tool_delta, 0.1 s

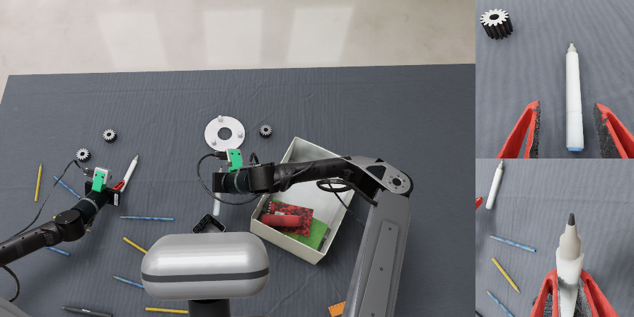R -52 1018 397, -44 85 30, 90 42 14, 16. L -387 1154 467, 26 57 78, 95 0 -31, 39. Camera 1208, 0 90 43, 100 0 0

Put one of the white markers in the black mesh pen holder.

R488489489505509483484 L500500500500500500501
